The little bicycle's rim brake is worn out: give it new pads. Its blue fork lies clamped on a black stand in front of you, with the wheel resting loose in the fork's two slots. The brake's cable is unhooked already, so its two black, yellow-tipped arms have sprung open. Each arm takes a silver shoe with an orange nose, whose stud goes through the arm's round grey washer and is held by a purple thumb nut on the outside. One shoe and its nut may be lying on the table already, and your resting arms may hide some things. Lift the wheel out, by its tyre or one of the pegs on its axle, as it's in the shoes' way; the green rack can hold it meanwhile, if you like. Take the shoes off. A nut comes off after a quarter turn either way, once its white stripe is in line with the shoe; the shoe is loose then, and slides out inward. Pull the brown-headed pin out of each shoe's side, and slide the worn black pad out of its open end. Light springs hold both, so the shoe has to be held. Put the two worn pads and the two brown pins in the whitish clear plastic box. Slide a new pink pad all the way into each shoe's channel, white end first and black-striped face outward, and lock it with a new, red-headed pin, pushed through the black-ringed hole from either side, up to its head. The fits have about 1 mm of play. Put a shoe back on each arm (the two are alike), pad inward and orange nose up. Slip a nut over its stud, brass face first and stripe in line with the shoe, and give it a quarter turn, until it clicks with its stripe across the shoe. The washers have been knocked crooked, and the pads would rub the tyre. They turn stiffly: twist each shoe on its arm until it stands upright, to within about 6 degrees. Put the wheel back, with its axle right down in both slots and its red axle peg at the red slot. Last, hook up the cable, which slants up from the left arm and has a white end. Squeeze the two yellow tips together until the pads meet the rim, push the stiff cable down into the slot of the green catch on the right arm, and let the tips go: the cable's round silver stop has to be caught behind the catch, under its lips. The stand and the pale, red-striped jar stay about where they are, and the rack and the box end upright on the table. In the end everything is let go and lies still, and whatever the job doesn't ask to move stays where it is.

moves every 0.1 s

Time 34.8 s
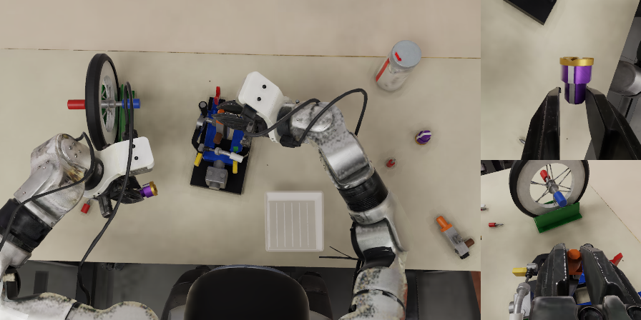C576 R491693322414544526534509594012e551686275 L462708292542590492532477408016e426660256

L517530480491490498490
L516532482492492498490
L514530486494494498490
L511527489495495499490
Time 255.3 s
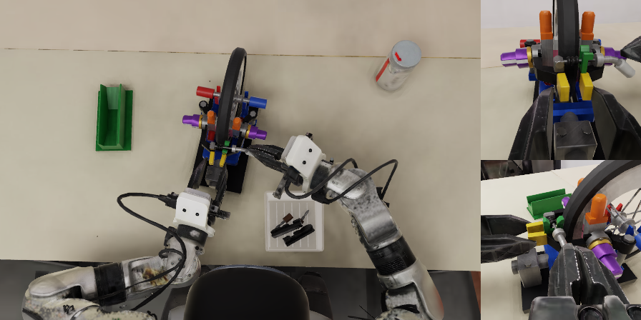C576 R504705311412524542543500590000e564698252 L491710308527510596596499473026e435695252

R500503499 L500500501500500500524
R500503500 L500500501500500500524
R501502500 L499500501500499500515
R502502501
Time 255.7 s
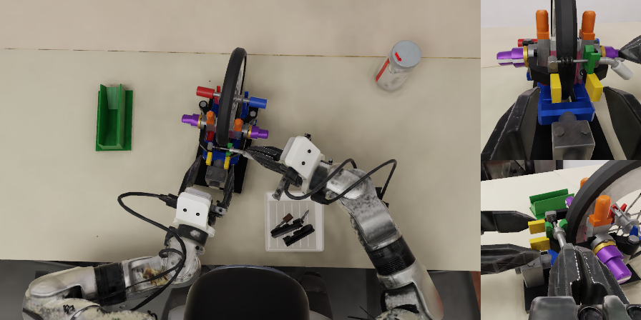C576 R503705311412524541542500591000e564698252 L491710308528511595596499472049e435695252

R502502501
R502502501
R502502501
R508491499500500501500 L498499492
R515481497 L496498483
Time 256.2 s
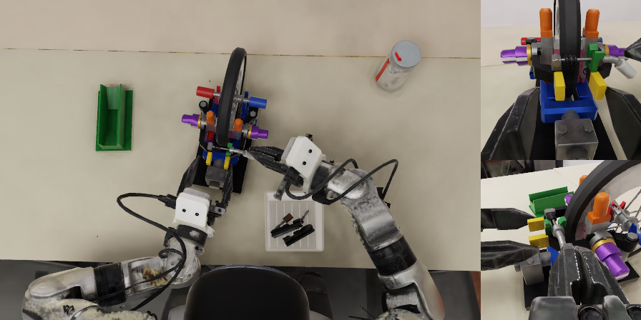C576 R505706310413527541543501590000e565698251 L490711307526511596596499474049e434694251

R522474498501497503540 L491494481502506499500
R519463500505493507540 L488492485504510498500
R518467503505493507528 L488492489504511497500
R515470504505494506508 L492493491503510496500
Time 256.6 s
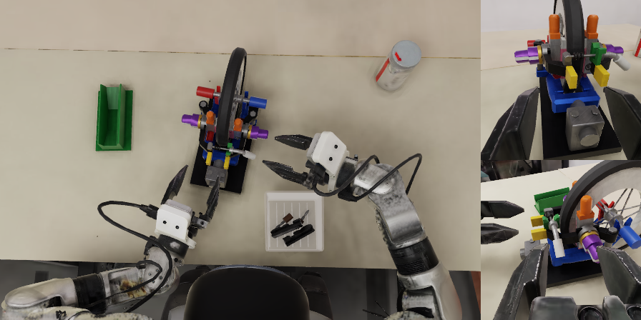C576 R512701310410525535537504593039e569694251 L485709303535508593594499465049e429689247

R508476503505496505500 L491494493503510497500
R503482503505498504500 L490496494503509498500
R500485503505500504500 L490497496502507498500
R500485503505500503500 L491498496501506499500
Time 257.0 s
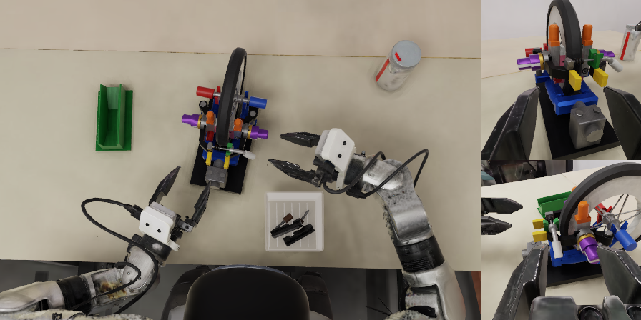C576 R514699310409524533535504593039e570693251 L483707301545503589589499455049e426684246

R500486503505500503500 L491499497501505499500
R499486502505499503500 L491499496501505499500
R500489502504500502500 L491500496501505499500
R500493501 L493500497500503500500
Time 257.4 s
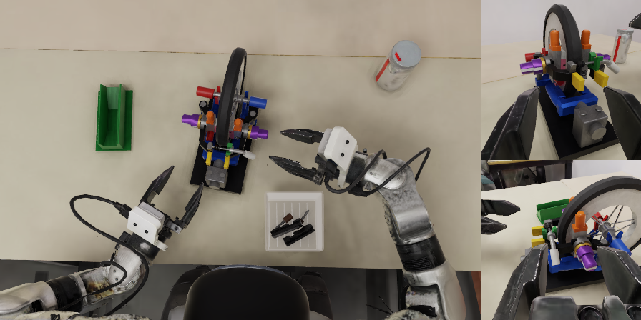C576 R514696310408521534535502594039e570693251 L480705300551500586586499449049e425681245

R500496500 L495502498
L497503498
L498503498
L498504498
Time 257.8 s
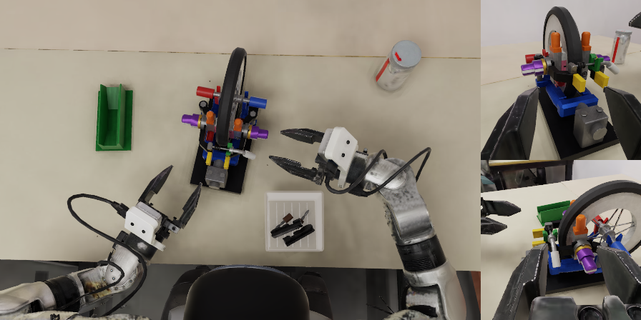C576 R514695310408520534535501594039e570693251 L480705300551500586586499449049e425681245

L498504498
L498502499
hold
hold
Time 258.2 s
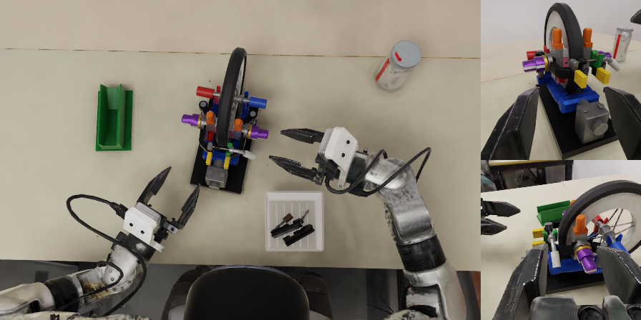C576 R514695310408520534535501594039e570693251 L479706300551501586586499449049e425680245

hold
hold
hold
hold
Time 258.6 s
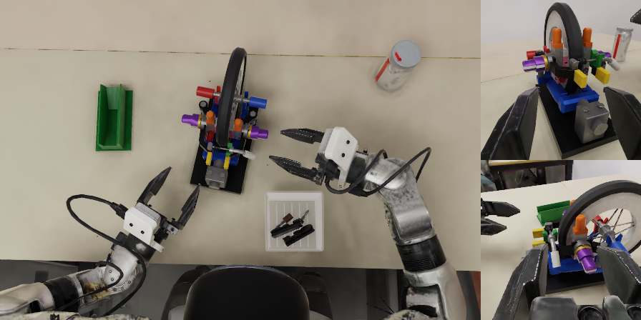C576 R514695310408520534535501594039e570693251 L479706300551501586586499449049e425680245

hold
hold
hold
hold
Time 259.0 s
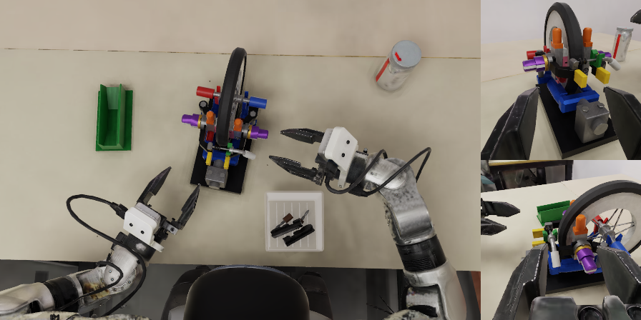C576 R514695310408520534535501594039e570693251 L479706300551501586586499449049e425680245

hold
hold
hold
hold
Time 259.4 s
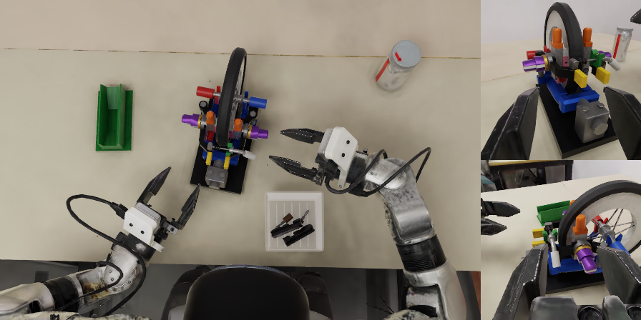C576 R514695310408520534535501594039e570693251 L479706300551501586586499449049e425680245

done
